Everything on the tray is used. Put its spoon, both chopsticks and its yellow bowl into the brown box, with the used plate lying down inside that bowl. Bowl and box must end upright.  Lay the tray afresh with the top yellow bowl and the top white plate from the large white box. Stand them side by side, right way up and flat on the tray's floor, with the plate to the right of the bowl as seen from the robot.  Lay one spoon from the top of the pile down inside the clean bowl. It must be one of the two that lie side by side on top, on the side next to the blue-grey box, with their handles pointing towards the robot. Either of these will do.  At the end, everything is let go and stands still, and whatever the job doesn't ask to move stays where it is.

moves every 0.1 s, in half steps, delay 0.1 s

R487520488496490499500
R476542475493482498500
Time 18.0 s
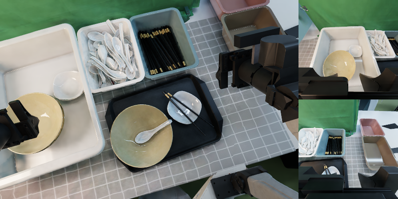C572 R559640313484569570597496525074 L410635272481570569596498529074

R465564462488474496493
R459582451483468493493
R457586452483466493495
R458582454485466493500
R460578453487466494494
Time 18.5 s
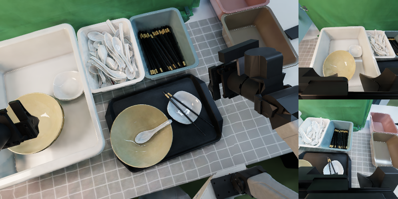C572 R553652305475575561591496541061 L410635272481570569596498529074

R458576454487464494500
R460576455487464494494
R461574457487466494500
R473558467490476495500
R476556470490478495500
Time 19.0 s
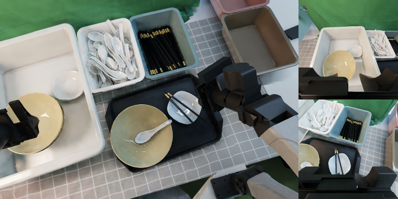C572 R545663297467580550581497559055 L410635272481570569596498529074

R480554473490480495500
R479558471490480495500
R483558472489482493500
R489548476489488493500
R493544479490490495495
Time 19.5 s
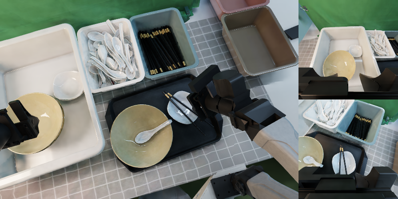C572 R541668294463581545575497566055 L410635272481570569596498529074

R493540481490490495495
R494544479490490495500
R494546477489490493500
R493548475489490493500
R494544479489490493500
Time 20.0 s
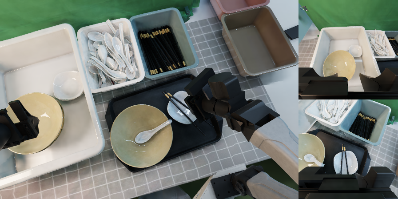C572 R540671293462582543572497569050 L410635272481570569596498529074

R498538482490492495500
R503534484492494495500
R503530484492496496500
R503530484492496496500
R503530484492496496500
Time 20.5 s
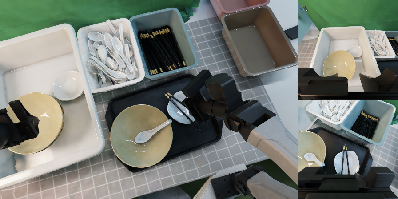C572 R539672292462583542571497571050 L410635272481570569596498529074

R503526486492496496500
R501516491495498498500
R501506497
hold
hold
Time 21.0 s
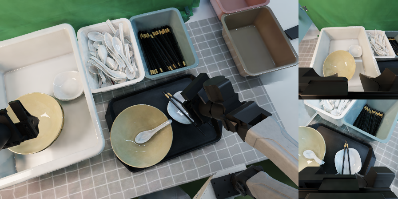C572 R539675290462584538569498572050 L410635272481570569596498529074

hold
R483516512
R468532522
R456544531
R455544535501502502500
R465534538505504502500
R469528539508506504500
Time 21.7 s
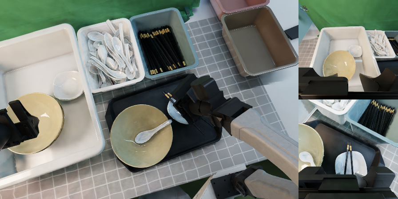C572 R533684293462586534567500575050 L410635272481570569596498529074

R472522535508506504500
R477522532507506502500
R485514524505506502500
R492504520504506501500
R497496514504506501500
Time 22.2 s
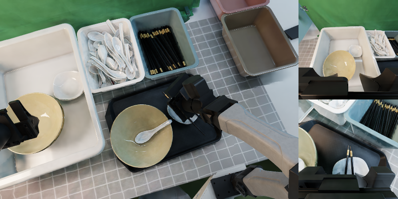C572 R529689297461585535566500575050 L410635272481570569596498529074

R500496511503506501500
R501496508502506499460
R501498508502506499460
R503498508502506499465
R500498506502504499486
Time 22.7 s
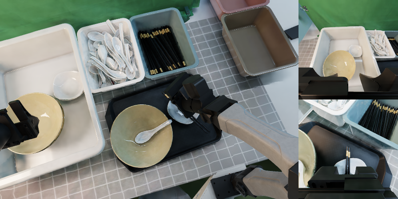C572 R529689298461585537568499573009 L410635272481570569596498529074

R499498504500502500492
R499498503500500500492
R499498503500500500492
R499476503
R499452503
R504432505
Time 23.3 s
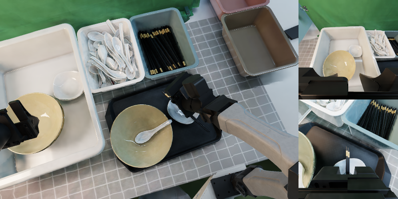C572 R529688298462585537569499573009 L410635272481570569596498529074

R510420505
R523418504
R534422507
R541434507
R537444503
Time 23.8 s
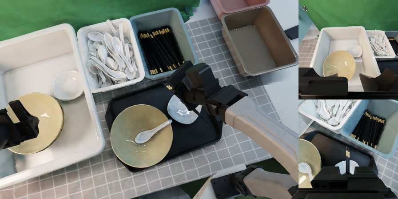C572 R530676302463584539570498571009 L410635272481570569596498529074

R523462492497494499492
R512472487498492501492
R507480485499492503492
R504480488501494504492
R504478492501494504492
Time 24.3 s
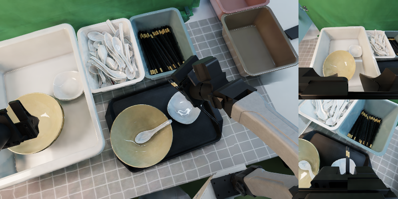C572 R533673303464586537570498571009 L410635272481570569596498529074

R504478494503496503492
R502480495
R501486497
R500494500
hold
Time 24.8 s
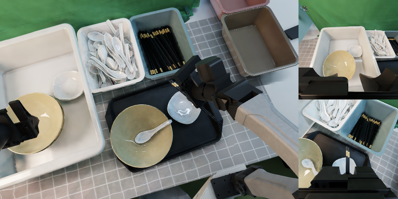C572 R534670302462585538569498573009 L410635272481570569596498529074

hold
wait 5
R520500520500508500492
R541498538501516502492
R560498555501524502492
R563502558500526500492
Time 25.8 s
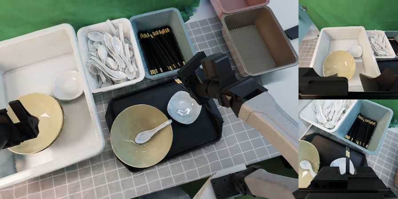C572 R540668307464583542574498567009 L410635272481570569596498529074

R559506557500524500492
R558510555500522500492
R559508557500524500492
R560506559501524502492
R557504562503524501492
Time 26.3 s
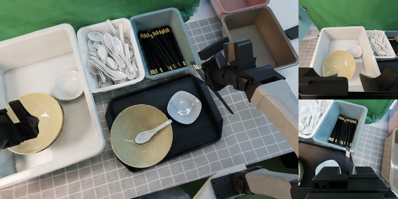C572 R553668318473583548585498552009 L410635272481570569596498529074

R558504562503524501492
R559504564503526501492
R560504566503528501492
R562504567503528501492
R562506567503530501492
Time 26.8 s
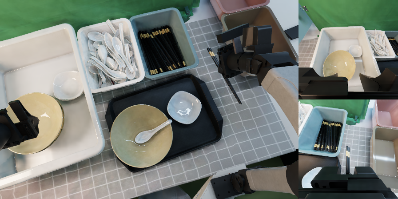C572 R566666330480582554593498538009 L410635272481570569596498529074

R564506566503530501492
R565508564503530501492
R565508564503530501492
R565508564502532499492
R565508564500532500492
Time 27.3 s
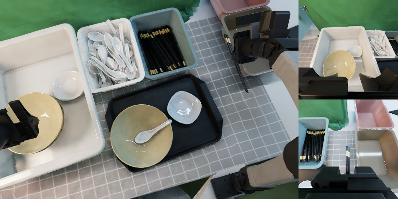C572 R578665341488580558597498522009 L410635272481570569596498529074

R567510561500532500492
R569514556498532501492
R569518550496534501492
R568520548494534502492
R566522548494534502492
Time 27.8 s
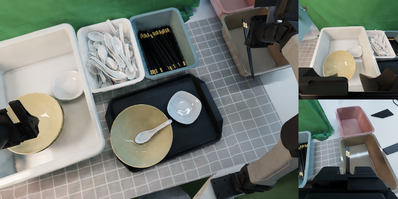C572 R593662356500577564600498502009 L410635272481570569596498529074

R566524548494532502492
R568528546494532502492
R565542545492532503492
R562556543492532501492
R550578537490526502492
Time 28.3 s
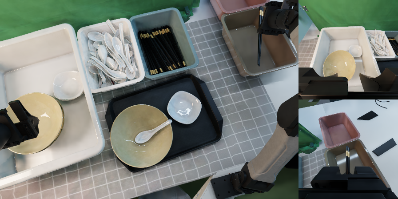C572 R605661367510575565599499486009 L410635272481570569596498529074

R539596531490522502492
R523608522490514502492
R516604520492510503492
R511582519498508501492
R508576516500506500492
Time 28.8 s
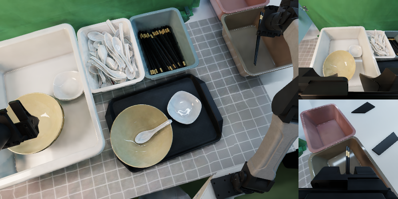C572 R610674373515578561597499477009 L410635272481570569596498529074

R509574512
R508576510497506499492
R506578506496506499492
R507570502494506500492
R504566499494504500492
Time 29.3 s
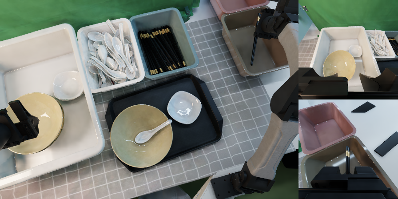C572 R611680375516577562597499477009 L410635272481570569596498529074

R504562499494504502492
R505562496494504502492
R503566497494504502492
R502570495492504501492
R502568493492504501492
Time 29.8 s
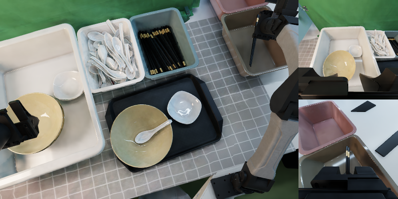C572 R611682375516576563597499477009 L410635272481570569596498529074

R502560493492504501492
R501554491494504500492
R502550493494504500492
R502550493494504500514
R502546493494504500513
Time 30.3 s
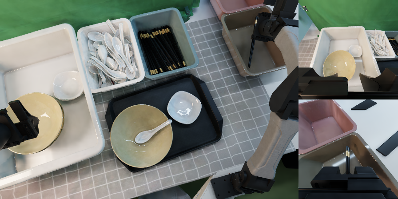C572 R611684375516576563597499477009 L410635272481570569596498529074

R499542492494504502512
R499534492494504502500
R499518496
hold
R499492503
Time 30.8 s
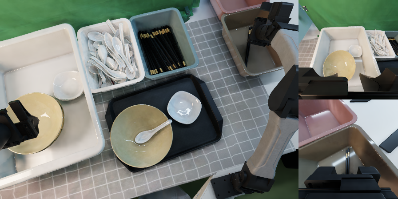C572 R611691374517579559597499475020 L410635272481570569596498529074

R499490503
R499492503
R498492501
R498492501
R498492501
R498492501
R498492501
R498492501
R500494500
R500494500
R500494500
R498494501
R500494500
R500494500
R500494500
R500494500
R500494500
R500494500
R500494500
R498494501
R498496501
R500496500
R500496500
R500496500
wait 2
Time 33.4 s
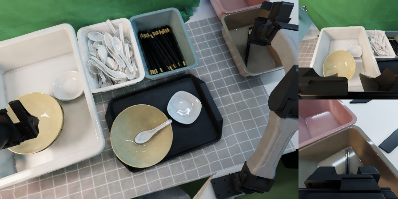C572 R611690374517578560597499474020 L409635272481570569596498529074

hold
R496478489
R494452477
R490430467
R491414463
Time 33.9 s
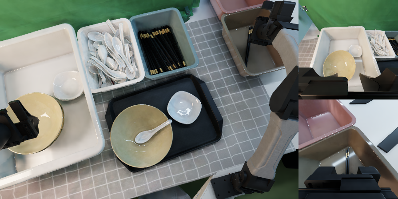C572 R611685372517578560597499474020 L409635272481570569596498529074

R490416461
R488430455494498500500
R481450447488494502500
R474462441485490501500
R459476434483480500500
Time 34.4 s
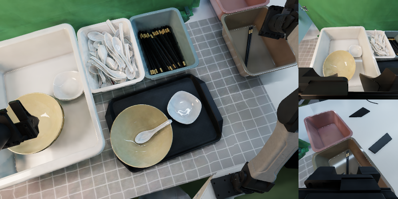C572 R610667367518575564597499475020 L409635272481570569596498529074

R445484431482470498500
R429500432480458497500
R421512435482452496500
R421522435481448494500
R423526434481448494500
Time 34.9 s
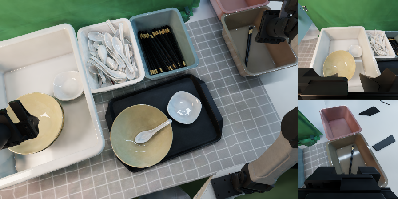C572 R598662353506580560600495497020 L409635272481570569596498529074

R427520439483448493500
R428516441485446493500
R427512439485446493500
R428514437485446493500
R428514437485448493500
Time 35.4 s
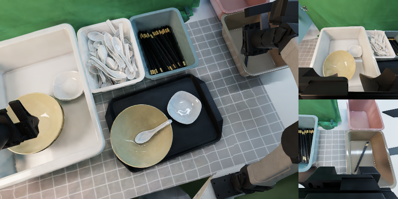C572 R584662342492584553595491529020 L409635272481570569596498529074

R430516436485448493500
R430518436485448493500
R429518434485448493500
R429518434484448491505
R431516433486448490505
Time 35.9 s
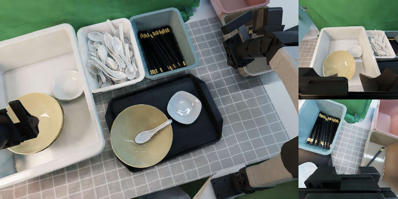C572 R570663331480588543581490558022 L409635272481570569596498529074

R433516433486448490500
R435514432486450490500
R436514434486450490500
R436514434486450490500
R435516432485450488500
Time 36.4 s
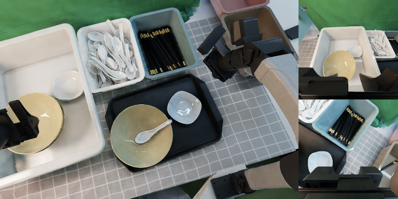C572 R557663321474591533560489579025 L409635272481570569596498529074

R437516431487450488500
R439516433487450488500
R441516432486452486500
R442514434488452485500
R443514436488452485500
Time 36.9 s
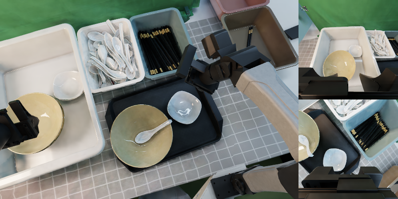C572 R541664307471594518528491596025 L409635272481570569596498529074

R445512437490452484500
R448510438492454484500
R447510442494454483500
R446508445494454483500
R443508448496454482500
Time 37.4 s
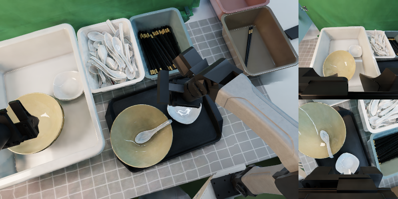C572 R529665295473596506499493600025 L409635272481570569596498529074

R443508455496456482500
R461512474495468485500
R468518477495472485500
R474518480495476485500
R472516480497476486500
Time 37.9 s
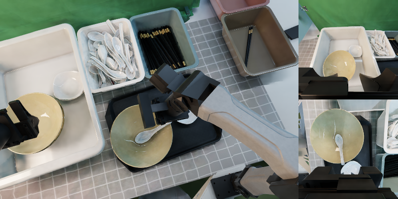C572 R520664286477597499474495596025 L409635272481570569596498529074

R468514482497476486500
R474514486498480488500
R480514492498484488500
R483516495498488488500
R483516495496488489500
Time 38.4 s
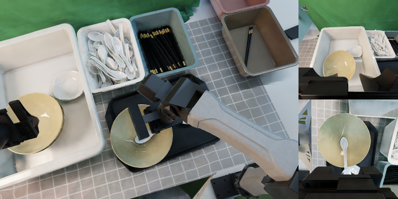C572 R515664282481598497462496592025 L409635272481570569596498529074

R482516496497488491500
R483516495497488491500
R486516497498490490500
R489516500499492492500
R491516503499494492500
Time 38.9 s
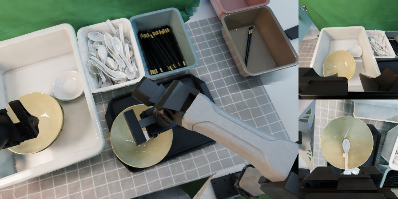C572 R512664279483598495456497590025 L409635272481570569596498529074

R494516506497496492500
R494516506497498492500
R494516506497498492500
R494516506497498492500
R496514506498498494500
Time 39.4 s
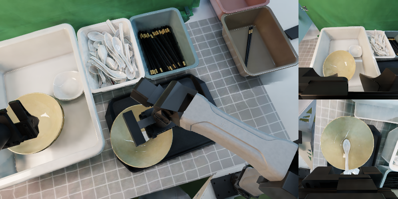C572 R512665280484599494455498589025 L409635272481570569596498529074

R499508503
hold
hold
hold
hold
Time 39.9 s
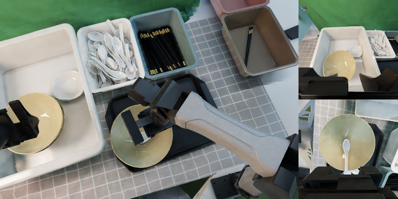C572 R512665280486599494455499589025 L409635272481570569596498529074

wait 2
R486522490
R474542480
R468562476
R470574477
R481572490500504500500
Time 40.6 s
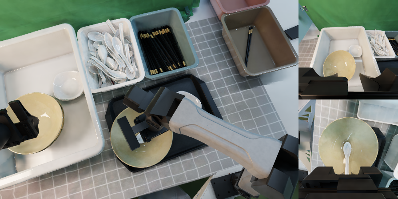C572 R508670277487599493452499588025 L409635272481570569596498529074

R485564499
R491556503503506503500
R493554505501506504500
R495540504
R497528503
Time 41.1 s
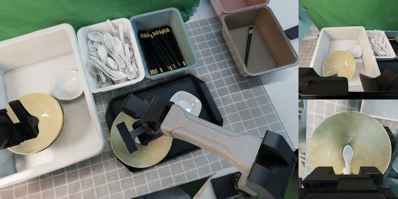C572 R506680276487599493452500588025 L409635272481570569596498529074

R498516501
R500512500
R504512499
R506512498
R506510498499504498476
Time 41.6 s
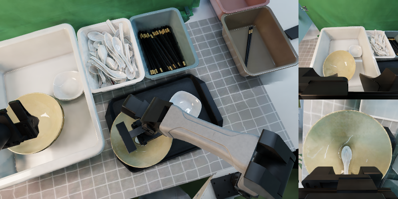C572 R505682276486599494453499588025 L409635272481570569596498529074

R504506499499502498476
R502502499500502500489
R500502500500500500490
R500502500500500500490
R500502500500500500490
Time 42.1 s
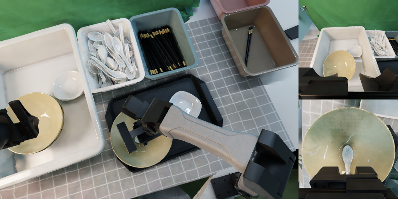C572 R506683276487599494454499589011 L409635272481570569596498529074

R502474499
R502446499
R504418501
R504394505
R514388510
R532388512
R545400513
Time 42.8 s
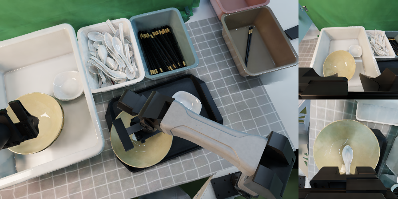C572 R505670278487599494454499589011 L409635272481570569596498529074

R550404516
R539426507
R525444499
R515460495501494502490
R509464497501494504490
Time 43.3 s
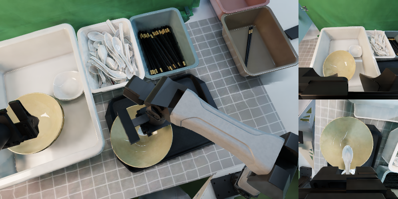C572 R510663280489599493455501590011 L409635272481570569596498529074

R506464498504496505490
R503464501505496507490
R501468502505498507490
R500476500504498505490
R502488499
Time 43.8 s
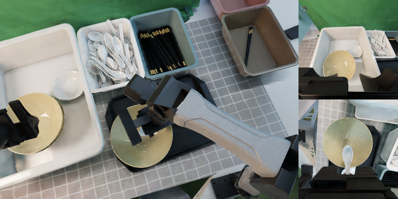C572 R511659280487599494454499589011 L409635272481570569596498529074

hold
R502504499
R500504500
R500504500
R500504500
R500504500
R500504500
R500504500
R500504500
R500504500
R500504500
R500504500
R500504500
R500504500
R500504500
R500504500
R518506515501516504490
R536506529503532508490
